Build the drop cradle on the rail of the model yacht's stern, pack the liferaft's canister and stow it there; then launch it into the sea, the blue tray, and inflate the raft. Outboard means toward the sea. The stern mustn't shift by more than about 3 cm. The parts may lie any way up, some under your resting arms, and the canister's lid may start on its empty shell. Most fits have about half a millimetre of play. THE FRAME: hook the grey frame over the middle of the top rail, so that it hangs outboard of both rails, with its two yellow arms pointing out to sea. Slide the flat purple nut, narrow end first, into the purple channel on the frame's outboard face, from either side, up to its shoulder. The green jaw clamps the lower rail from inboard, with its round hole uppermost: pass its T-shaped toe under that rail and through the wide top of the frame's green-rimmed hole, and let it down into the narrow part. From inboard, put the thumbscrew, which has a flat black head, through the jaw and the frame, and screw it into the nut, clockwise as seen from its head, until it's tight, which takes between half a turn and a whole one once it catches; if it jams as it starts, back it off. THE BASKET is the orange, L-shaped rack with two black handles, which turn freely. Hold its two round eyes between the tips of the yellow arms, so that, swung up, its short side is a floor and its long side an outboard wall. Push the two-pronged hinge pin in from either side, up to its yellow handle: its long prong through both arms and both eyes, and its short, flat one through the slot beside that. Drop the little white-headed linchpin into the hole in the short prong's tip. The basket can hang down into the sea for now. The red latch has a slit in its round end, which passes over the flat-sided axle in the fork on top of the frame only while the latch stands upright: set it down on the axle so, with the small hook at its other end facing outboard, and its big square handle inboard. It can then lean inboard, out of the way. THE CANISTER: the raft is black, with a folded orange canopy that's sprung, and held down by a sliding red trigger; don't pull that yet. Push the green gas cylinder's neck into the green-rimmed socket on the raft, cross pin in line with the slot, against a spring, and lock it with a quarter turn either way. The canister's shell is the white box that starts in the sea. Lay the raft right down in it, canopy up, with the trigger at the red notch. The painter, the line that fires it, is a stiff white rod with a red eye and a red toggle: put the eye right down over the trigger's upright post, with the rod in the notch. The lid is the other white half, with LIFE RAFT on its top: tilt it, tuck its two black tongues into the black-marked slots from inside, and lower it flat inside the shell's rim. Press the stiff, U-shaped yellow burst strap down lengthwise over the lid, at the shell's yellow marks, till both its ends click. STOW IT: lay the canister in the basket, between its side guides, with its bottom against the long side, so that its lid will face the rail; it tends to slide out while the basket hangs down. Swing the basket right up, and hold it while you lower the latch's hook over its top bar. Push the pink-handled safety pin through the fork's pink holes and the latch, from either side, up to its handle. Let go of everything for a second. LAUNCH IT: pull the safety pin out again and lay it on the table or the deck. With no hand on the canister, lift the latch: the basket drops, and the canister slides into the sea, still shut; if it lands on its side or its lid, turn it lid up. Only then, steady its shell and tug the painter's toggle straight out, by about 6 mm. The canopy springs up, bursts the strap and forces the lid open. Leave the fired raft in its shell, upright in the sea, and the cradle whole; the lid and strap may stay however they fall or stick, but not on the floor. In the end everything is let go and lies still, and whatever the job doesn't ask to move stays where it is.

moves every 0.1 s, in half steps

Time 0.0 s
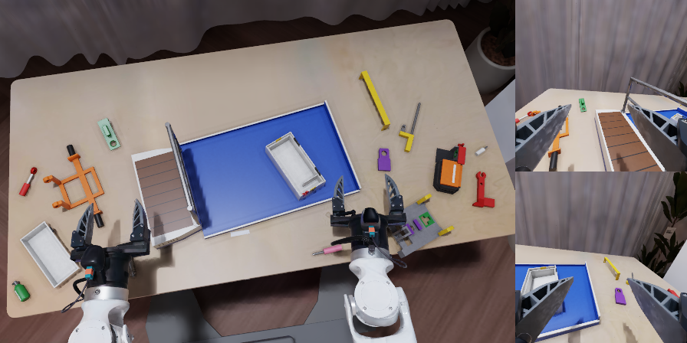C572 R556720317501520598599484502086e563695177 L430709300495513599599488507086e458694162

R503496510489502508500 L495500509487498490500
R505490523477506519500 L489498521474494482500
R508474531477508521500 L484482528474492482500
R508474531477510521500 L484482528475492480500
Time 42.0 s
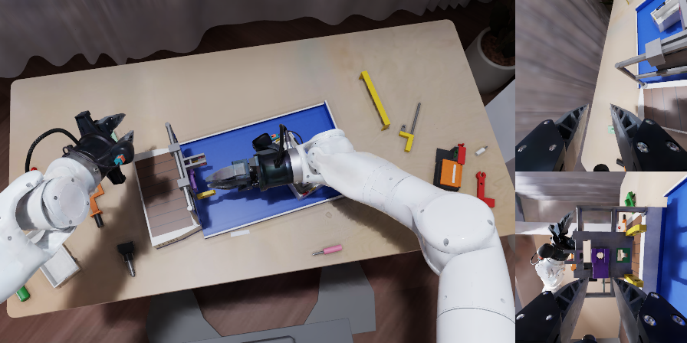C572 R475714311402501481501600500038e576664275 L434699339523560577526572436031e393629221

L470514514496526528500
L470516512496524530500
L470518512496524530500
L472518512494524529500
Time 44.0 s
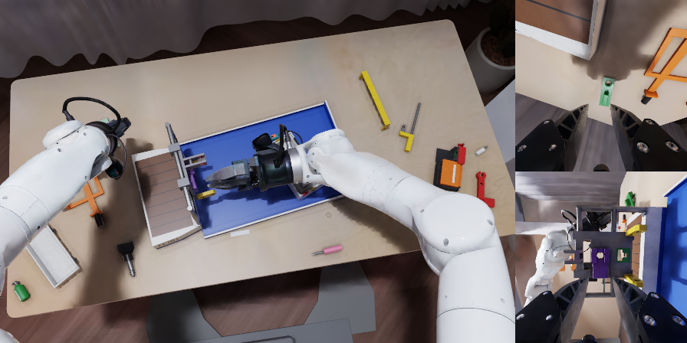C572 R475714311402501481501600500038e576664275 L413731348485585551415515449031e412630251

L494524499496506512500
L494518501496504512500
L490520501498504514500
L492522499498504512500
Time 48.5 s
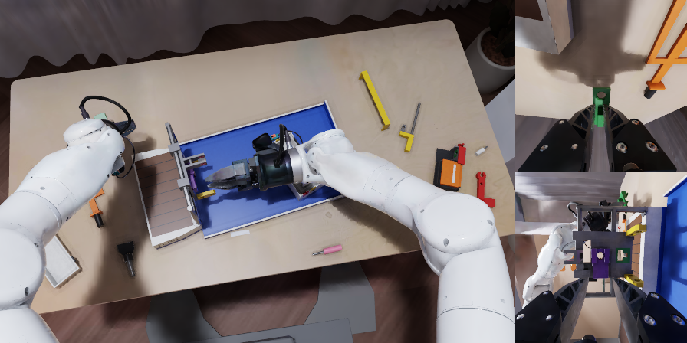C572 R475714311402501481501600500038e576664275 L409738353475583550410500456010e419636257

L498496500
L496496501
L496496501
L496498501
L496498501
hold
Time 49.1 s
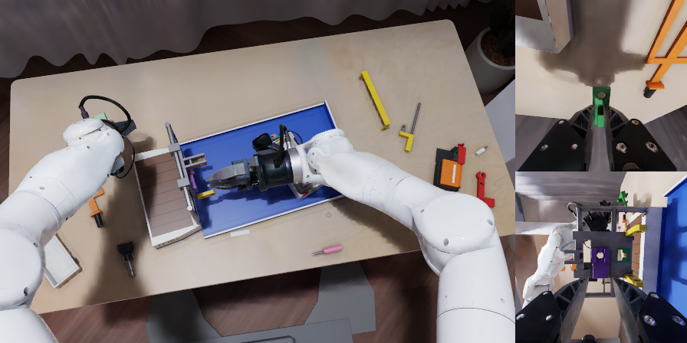C572 R475714311402501481501600500038e576664275 L409737353475583550410500456010e419636257

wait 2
L507488493494494485491
L516478486488486472491
L518466490488484468491
L520468489488484470491
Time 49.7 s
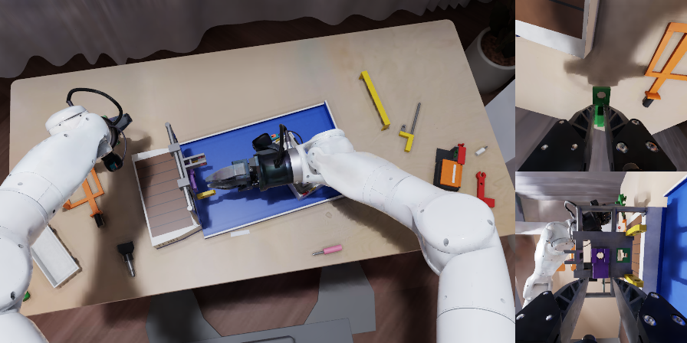C572 R475714311402501481501600500038e576664275 L412734349487590541416512447010e417634255

L516470486488482470491
L520470487488484468491
L518472484486484468491
L519474482486484470491
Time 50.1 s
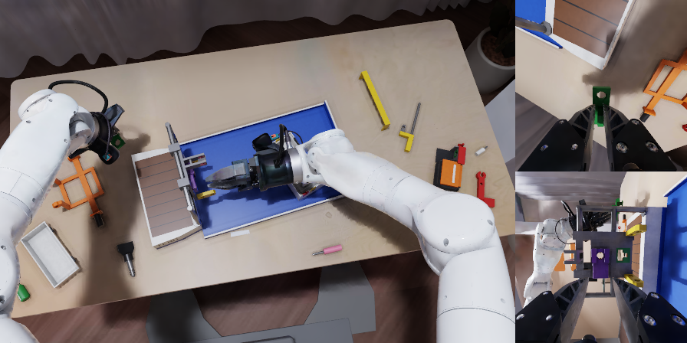C572 R475714311402501481501600500038e576664275 L417728345505595531427525436010e415633254

L523476481488484470491
L523480479488484470491
L526482475486484470491
L528486474486484470491
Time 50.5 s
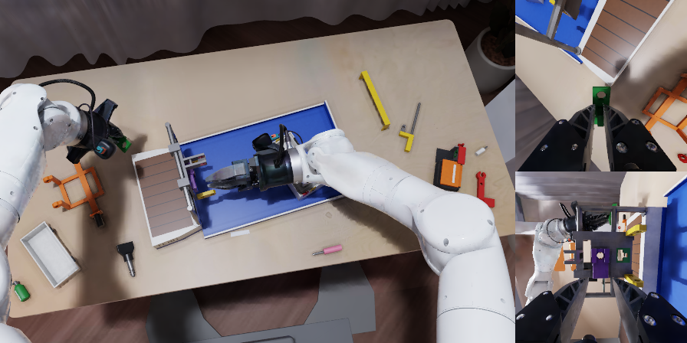C572 R475714311402501481501600500038e576664275 L422724341521595524440532426010e413633252

L528486472486484468491
L531486470484484467491
L531488470484484469491
L533490470486484470491e482520481
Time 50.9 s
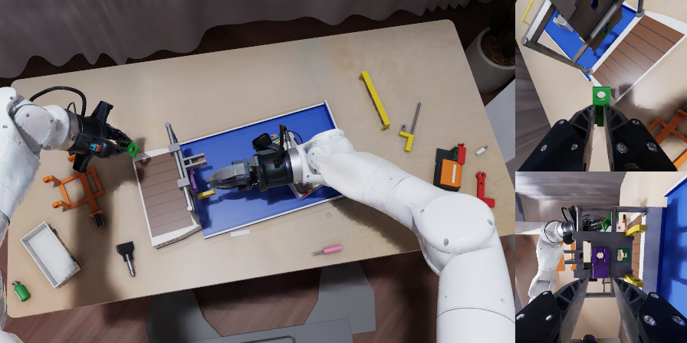C572 R475714311402501481501600500038e576664275 L428720336541590518458536417010e411634250

L531490468486484470491e479522477
L537490467486484468491
L537490469486486468491
L535494467484486467491
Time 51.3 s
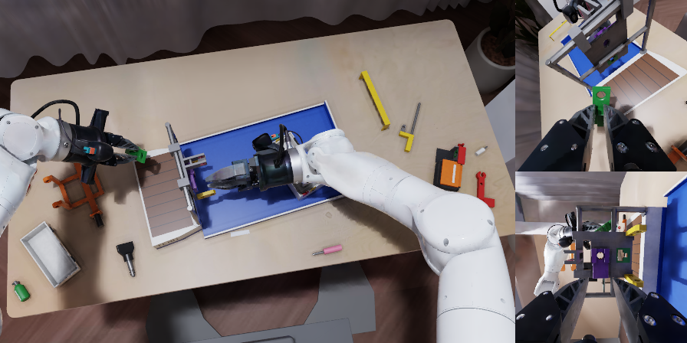C572 R475714311402501481501600500038e576664275 L436717329560578516479535409010e407638245

L533496468484484467491
L531496470484484467491
L531498470484486469491
L530500472484486469491
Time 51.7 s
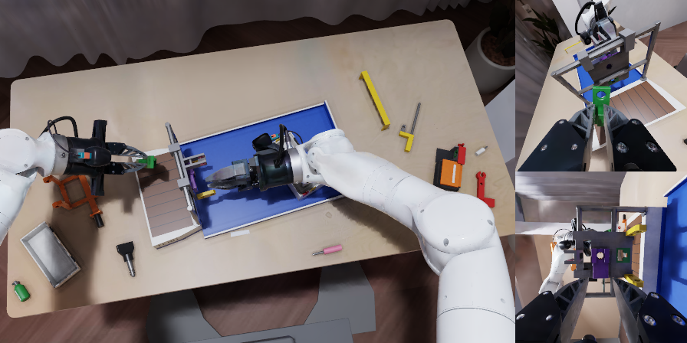C572 R475714311402501481501600500038e576664275 L442715324575564517498528404010e404642242

L528502472484486467491
L526504473484484467491
L524508475484484469491
L524510477486486470491
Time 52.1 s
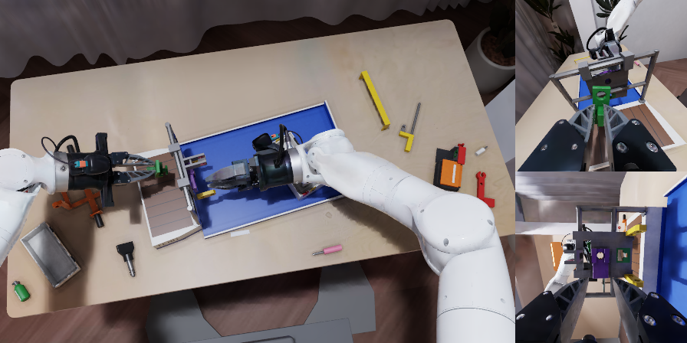C572 R475714311402501481501600500038e576664275 L446715320586547521515517403010e402647238

L514508484491492480491
L512508486490494482491
L512504490491492480491
L512512486491490480491
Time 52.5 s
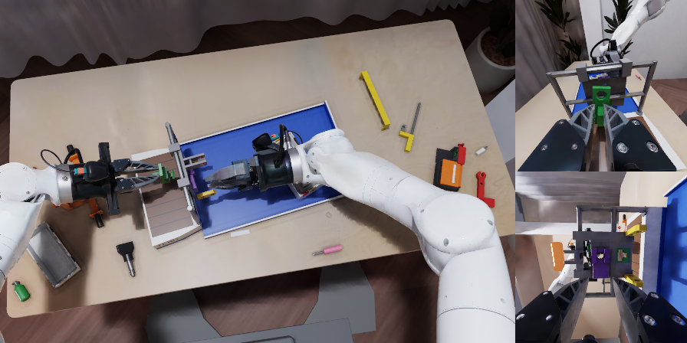C572 R475714311402501481501600500038e576664275 L448715318590537523522509403010e402650236

L514508488491490480491
L512508486491492480491
L514508486491492480491
L510508489492494487491
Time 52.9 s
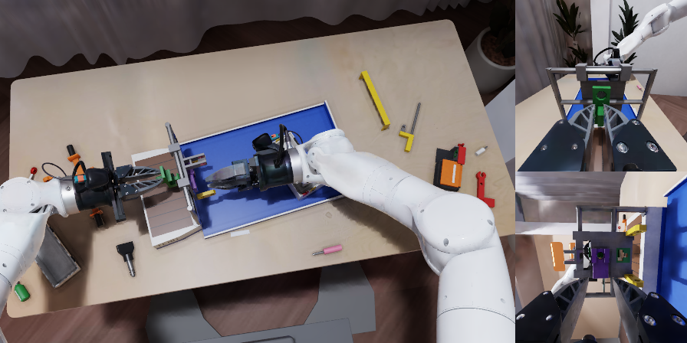C572 R475714311402501481501600500038e576664275 L451716316593525529530499405010e402654234

L507506493497498495491
L505502497
L503502496
hold
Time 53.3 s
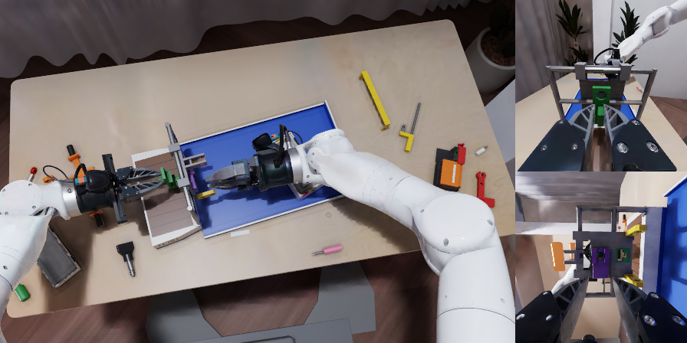C572 R475714311402501481501600500038e576664275 L451717315593524529530498405010e402655234

L502502498
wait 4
L508500501
L514500502
L516500504498500498491
L516500504
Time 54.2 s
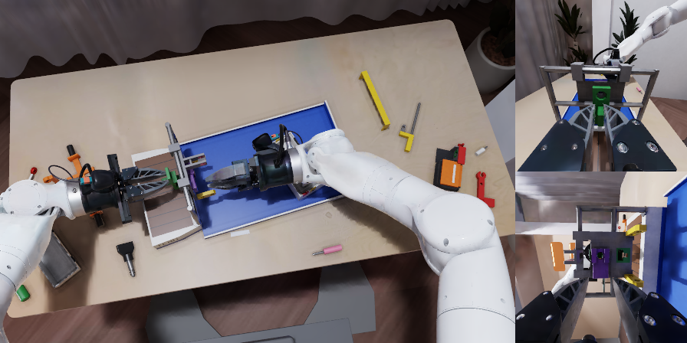C572 R475714311402501481501600500038e576664275 L454717316593523529530497405010e403655234

L513500506500500498491
L514502504501500496491
L514502504
L512500504501500496491
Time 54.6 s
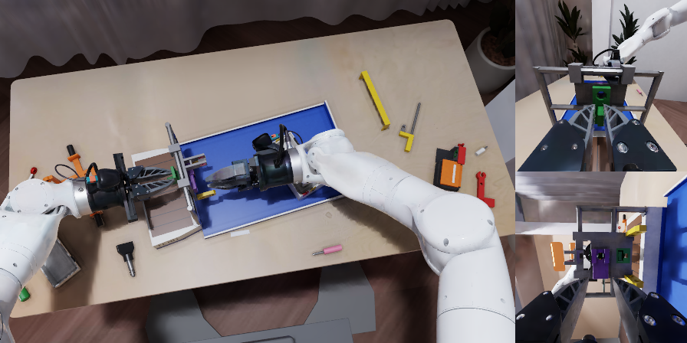C572 R475714311402501481501600500038e576664275 L456717316593521528530497405010e404656235

L509498505
L509500505
L503500505
L502502502
L502504502
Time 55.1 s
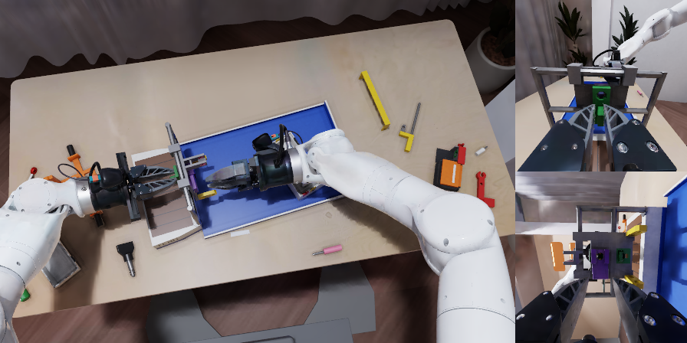C572 R475714311402501481501600500038e576664275 L457718317594521528530497405010e404657236

L502504502
L502506502
L502506500500500502491
L502510500
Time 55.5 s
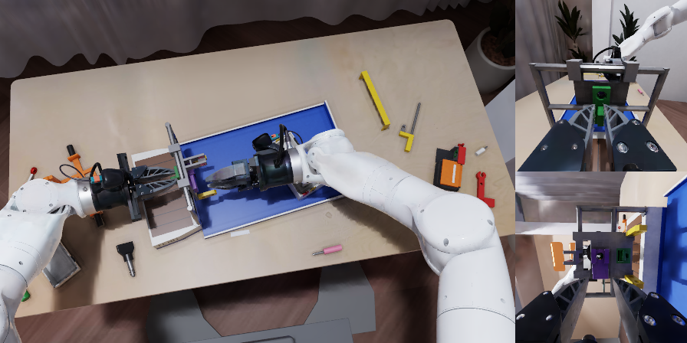C572 R475714311402501481501600500038e576664275 L458719317593521528530497405010e405657236

L502512500499500504491
L500508500
hold
hold
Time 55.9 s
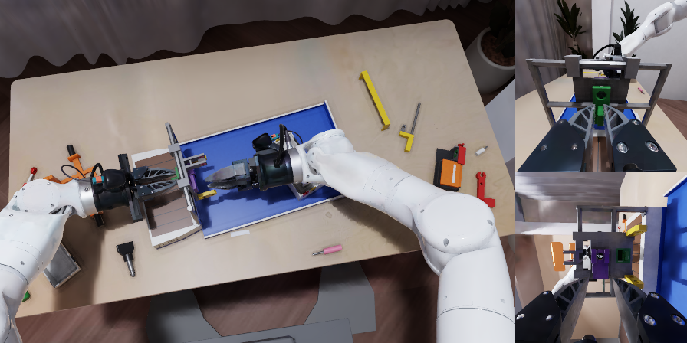C572 R475714311402501481501600500038e576664275 L458720317593523528530497405010e405658236

hold
L500500500500500502514
L500500500500500500509
L500500502500500500506
hold
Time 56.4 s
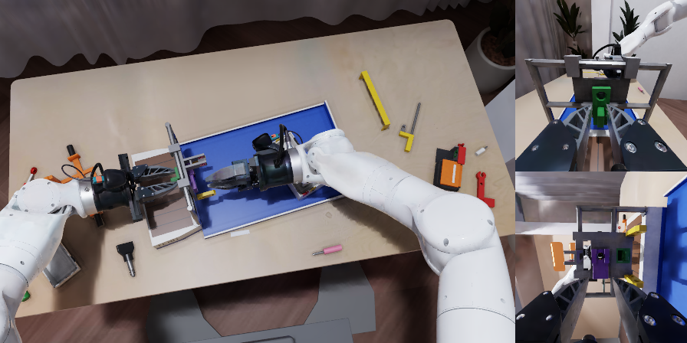C572 R475714311402501481501600500038e576664275 L458720317593523528530497404018e405657236

hold
hold
L488496498
L480494495
L477494495
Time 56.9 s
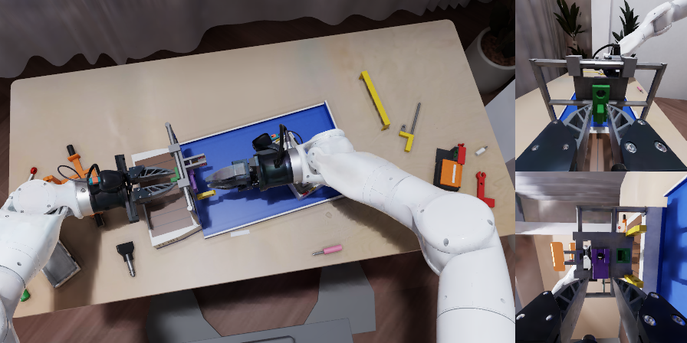C572 R475714311402501481501600500038e576664275 L456720316593523528529497404018e404657236

L486496498
L488496498
L486494496
L482494495
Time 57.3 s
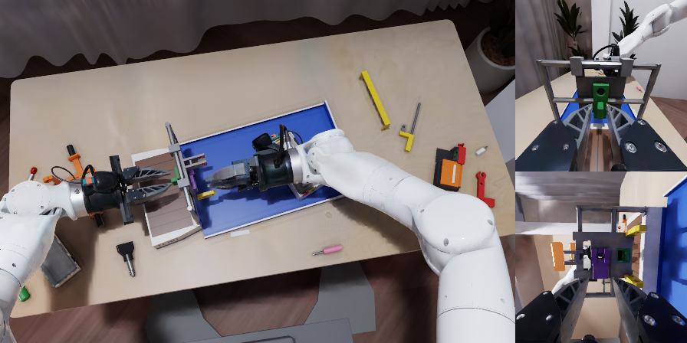C572 R475714311402501481501600500038e576664275 L453719315593523528529497404018e404657235

L484494498
L484496498
L490496499
L494498499
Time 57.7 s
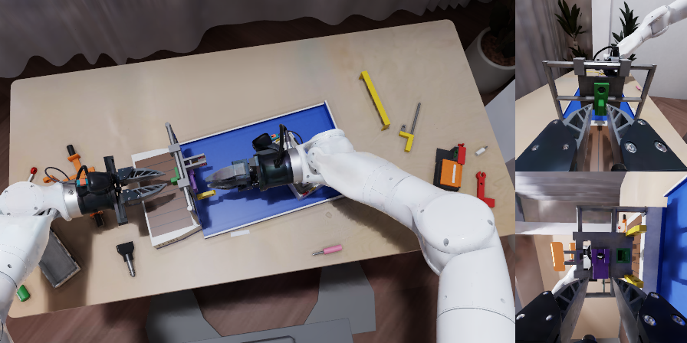C572 R475714311402501481501600500038e576664275 L451719315593523528530497405018e403656235

hold
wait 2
L495496493505512509500
L490492486507526519500
L486488488511530524500
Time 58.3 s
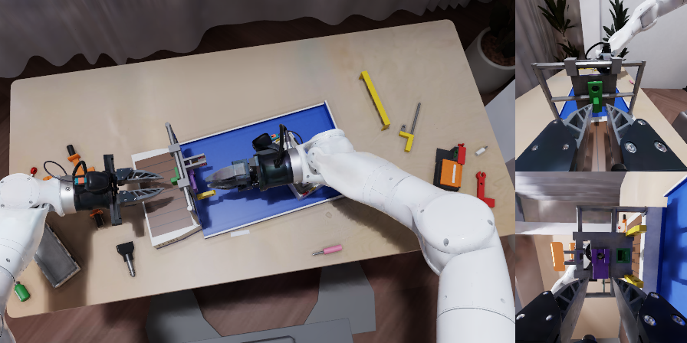C572 R475714311402501481501600500038e576664275 L450718312593531518518503402018e404655237

L486490488513528524500
L484494486511528524500
L486494486511530524500
L484498486510530526500
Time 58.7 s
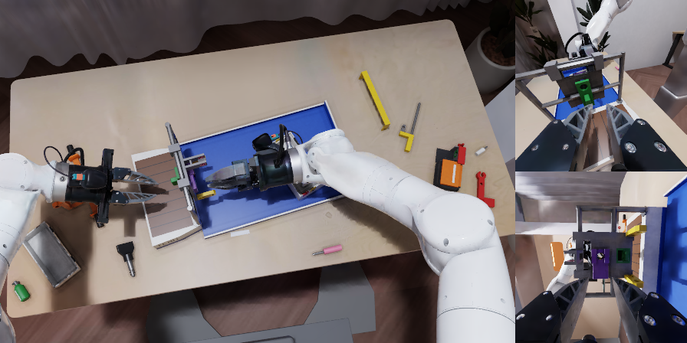C572 R475714311402501481501600500038e576664275 L446717309589546501495512401018e405650241

L481502481510530526500
L481506479511530524500
L481510477511530524500
L481512475509530523536
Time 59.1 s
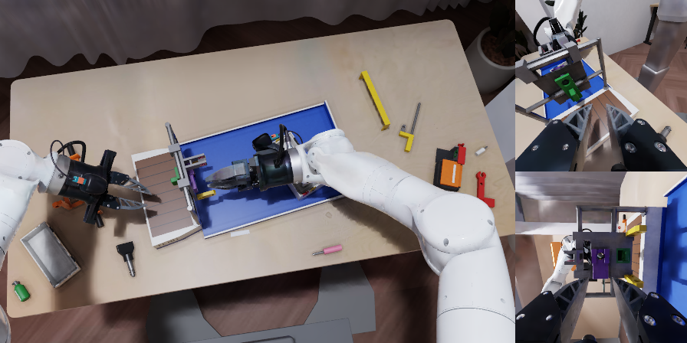C572 R475714311402501481501600500038e576664275 L442720304578562487472516405025e405645242

L480512473509530523536
L478516473511530524523
L478518473511530522505
L480518473509530522500
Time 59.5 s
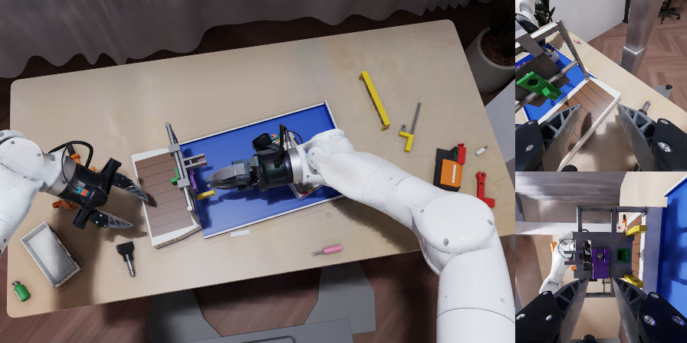C572 R475714311402501481501600500038e576664275 L437724298561575477449515415053e404641242

L479520475509530523500
L481520475511530524500e494470497
L481520475511530522500e493472495
L480522473509532523500
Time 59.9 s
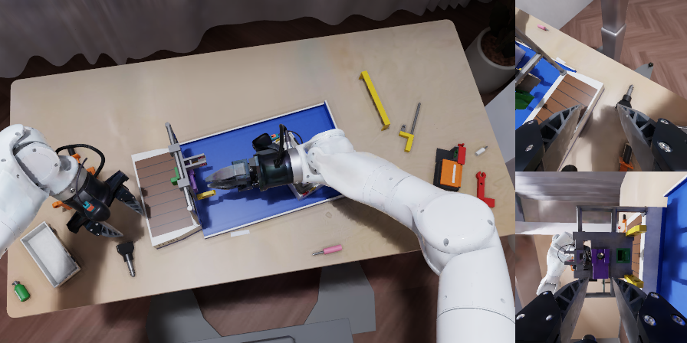C572 R475714311402501481501600500038e576664275 L432728294544585472432511427053e403637241

L483524475509530523500
L489526480509530522500
L488528482511530522500
L490526484509528520500
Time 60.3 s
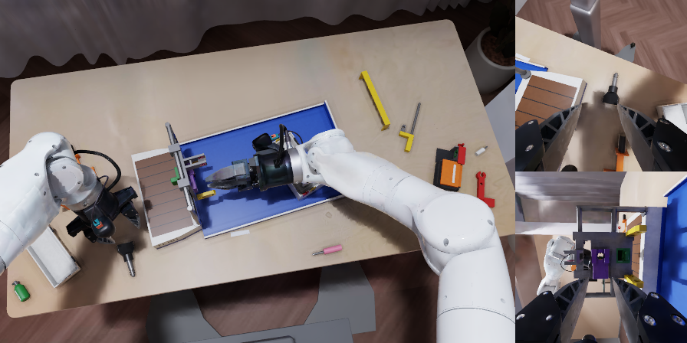C572 R475714311402501481501600500038e576664275 L428734289519594471415501447053e402636240

L494522485506522517500
L495520489506518515500
L499512492503510507500
L499510490501508504500
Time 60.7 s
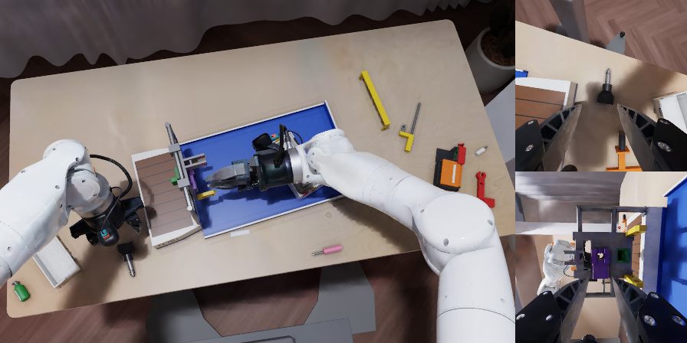C572 R475714311402501481501600500038e576664275 L426737288508596473410495456053e402636239

L495514491503510508500
L499516490503512508500
L499514492503512508500
L497514492503512508500
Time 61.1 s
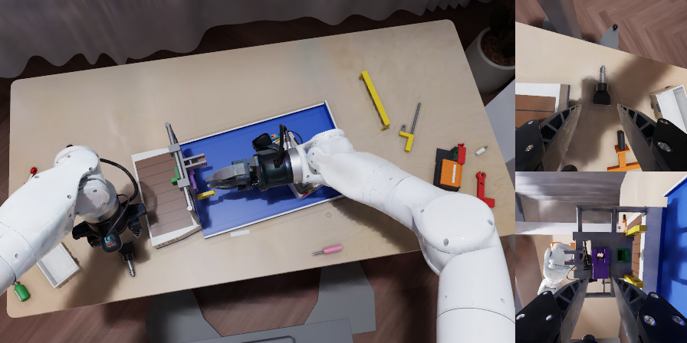C572 R475714311402501481501600500038e576664275 L425740287499597476407490463053e401636239

L499512492501508504500
L503506494
hold
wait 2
L501514494502504502500
